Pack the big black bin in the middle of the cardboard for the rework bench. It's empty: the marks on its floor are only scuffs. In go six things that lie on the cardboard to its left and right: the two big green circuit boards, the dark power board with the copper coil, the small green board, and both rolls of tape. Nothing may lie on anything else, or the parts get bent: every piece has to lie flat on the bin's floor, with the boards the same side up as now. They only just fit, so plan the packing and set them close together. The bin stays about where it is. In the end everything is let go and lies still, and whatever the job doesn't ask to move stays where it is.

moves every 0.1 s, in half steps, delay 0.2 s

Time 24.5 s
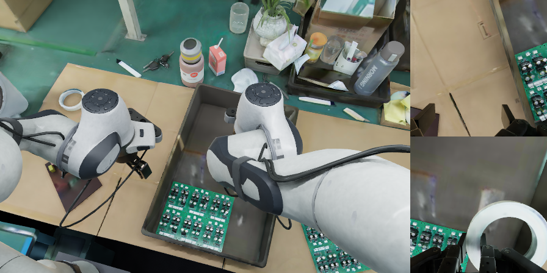C563 R521710328500600499600500498022e550573238 L438712331498600499586501449088e407569246

R523590486 L368502508503416495500
R528578487 L369502510503416497500
R524560490 L369506510501416498500
R519548492 L371508512502416500500
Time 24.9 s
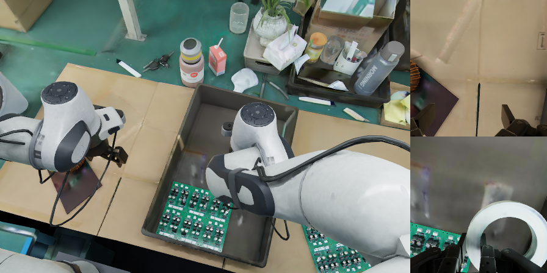C563 R522723326499600498600501498022e550576244 L418713335499600499600500491088e406569246

R512534491 L376514515500420498500
R510528491 L380520522500422498500
R508516492 L398542522498432499500
R508508492 L413562522498442499500
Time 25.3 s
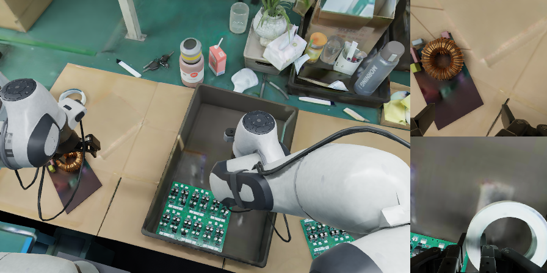C563 R524730326499600498600501498022e549578249 L398713337500600501594500533088e406569248

R508504492 L450580514496462499500
R506500492 L477592505496480499500
R506500492 L496584501496490499500
R508500492 L506572499495494497500
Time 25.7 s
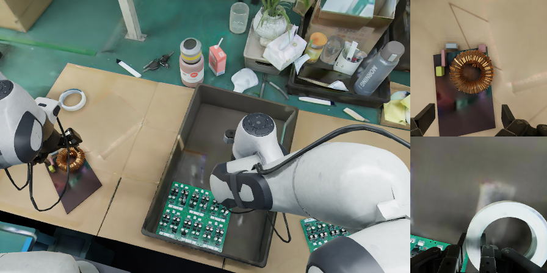C563 R524731326499600498600501498022e549579251 L386720340499600502584500554088e404570259

R508500492 L508552500497496497500
R508500492 L511538502499496496500
R508500492 L513524501
R506500492 L515514501
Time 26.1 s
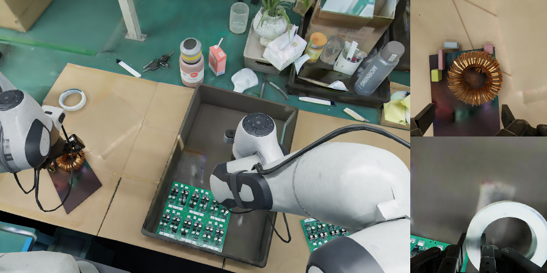C563 R524731326499600498600501498022e549579251 L385729340498600500584502555088e403572269

R506500490 L514508499
R506500490 L516506498
R506498492 L516504498
R504496493 L516506498
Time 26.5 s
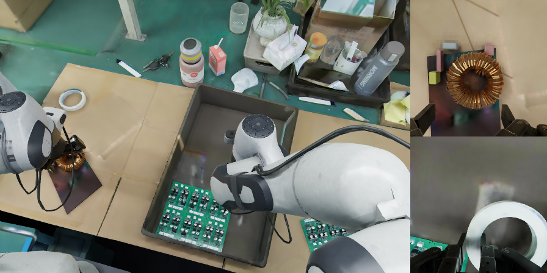C563 R524731326500600499600500497022e549579251 L385730340498600500584502555088e403573272

R504496493 L516506496
R504496493 L516506496
R504496493 L516506496
R504496493 L516506496
R504496493 L516506496
R505496495 L514506497
R503494497 L507504496
R501492498 L503504495
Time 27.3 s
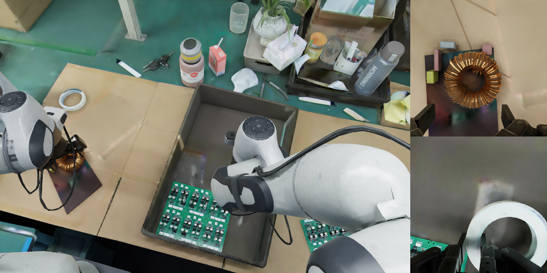C563 R524732325500600499600500497022e550579251 L387731341499600500583500555088e404573272

R501492498
R500492498
R500492498
R500492498
R500492498
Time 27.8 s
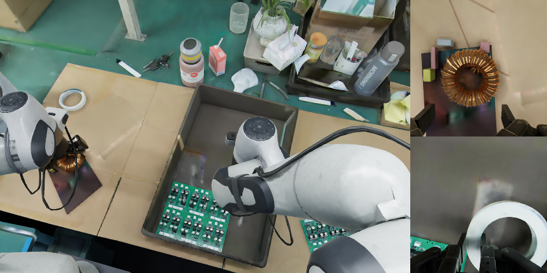C563 R525732325500600499600500497022e550579250 L387731340500600500583500555088e404573272

R500492498
R500492498
R500494498
hold
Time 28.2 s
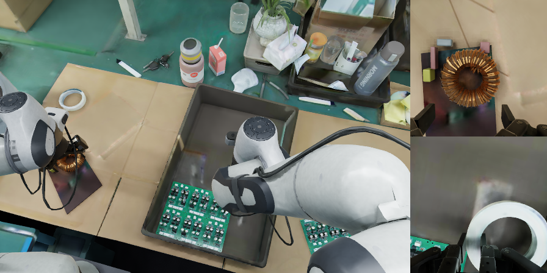C563 R525731325500600500600500497022e550579250 L387731340500600500583500556088e404573273

hold
hold
hold
hold
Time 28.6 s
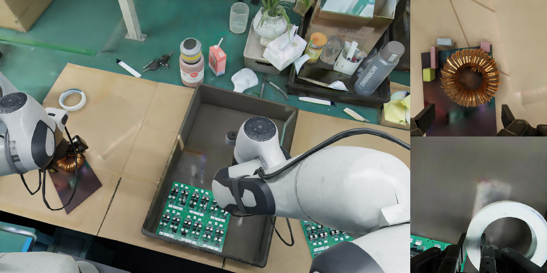C563 R525731325500600500600500497022e550578249 L387731340500600500583500556088e404573273

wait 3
R500508500 L500508502
R500512500 L500518502
R500522502 L500532502
R500534502 L500546502
R499542504 L499556502
R498550509 L501560504
R498546511 L497552513
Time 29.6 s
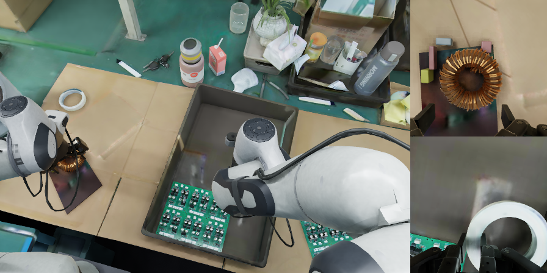C563 R525732324500600499600500497022e550579250 L387735340500600501583499556088e404574277

R499540513 L493542522
R499532515 L488528529
R500526516 L485520532
R500522518 L488512527
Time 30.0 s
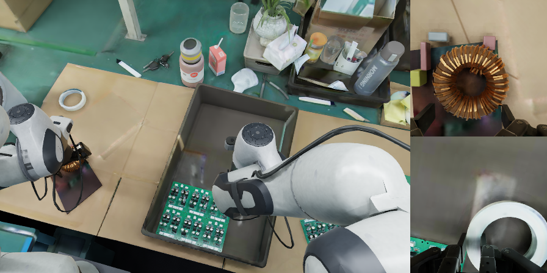C563 R525736323500600499600500497022e549580253 L386741340499600501583500555088e404577284

R500520518 L492510520
R500520516 L497508515
R500520516 L499506513
R498518517 L500506510498498499460
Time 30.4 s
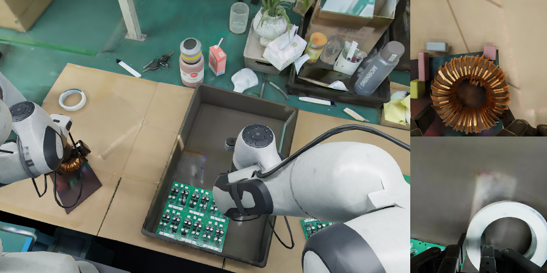C563 R525737323500600499600500497022e549581254 L385742342499600501583500555088e403578286

R498518517 L500506510498498499460
R498516517502500501514 L500506510498498499460
R498516517502500501513 L498506509498498499460
R498516517502500501513 L498506509498498499460
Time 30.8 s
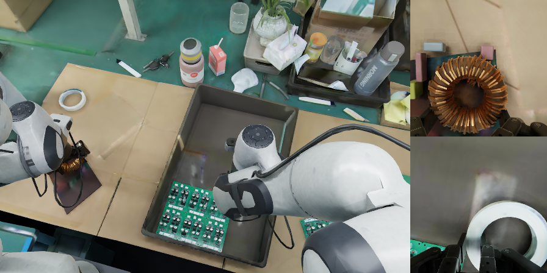C563 R525737323500600499600500497022e549581254 L385742342499600501583500555080e403579286

R498516517502500500506 L498506509498498499460
R499506515 L500496508
R499494513 L499486506
R497474513 L499466506
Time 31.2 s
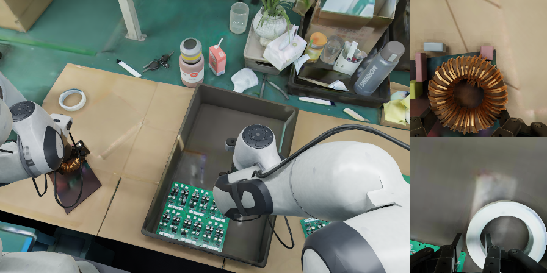C563 R525738323500600499600500497034e549581254 L385742342499600501583500555080e403578286

R496454511 L501444506
R494420510 L508406508
R489390507 L517368510
R490362502 L538342520
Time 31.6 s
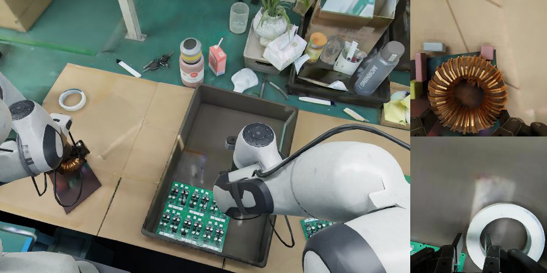C563 R525735324501600500600499497034e550579251 L385741342500600499583501556080e404577283

R493346497499502504500 L557328524
R525366484499516504534 L560342519
R555394473499528504534 L557362515
R592442456499544504534 L539396509
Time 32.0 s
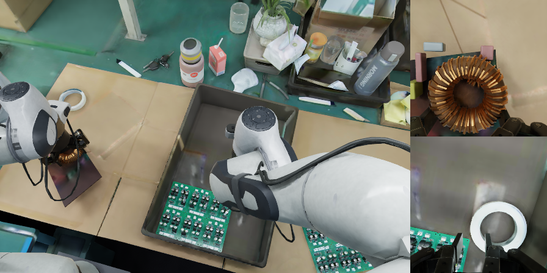C563 R525716325502600500600498494034e551574239 L392724345502600498583500556080e405572270

R620482441499558506520 L522422505
R634506432499566506507 L505444503
R637514429501570506500 L496458501501498506490
R634512434503572505500 L492462502501498506490
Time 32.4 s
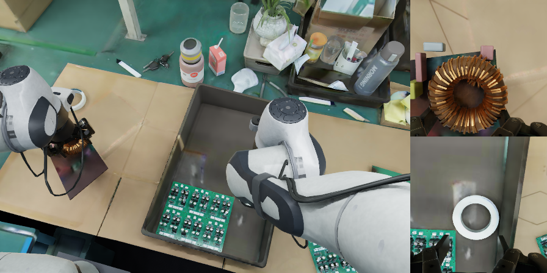C563 R539709321503600499597497474068e553571227 L398715346503600499583498556080e405570260

R631508436505572505500 L493462504501498506490
R630504441505572505500 L493462504501498506490
R630502443505572505500 L493462504501498506490
R631502445505572503500 L493462504501498506490
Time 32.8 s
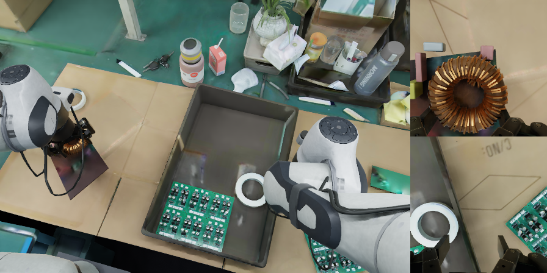C563 R564712310502600497579497438068e556570221 L398715346503600499583498556080e405570259

R633504444507572503500 L493462504501498506490
R631506447506570501500 L493464504501500506490
R631510447506568501500 L495470503
R619520454504560499500 L496482501
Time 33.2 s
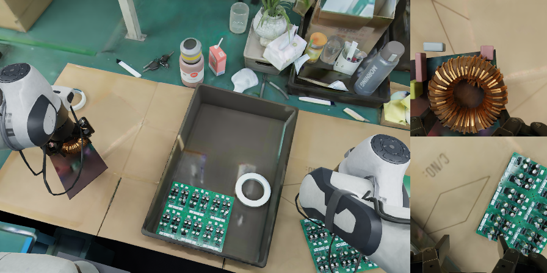C563 R586714302500600498551498414068e558569218 L397713346501600499583500556080e405570257

R606532461504554499500 L498492500
R570554475502536500500
R538574489502520500500
R515578501500508500500
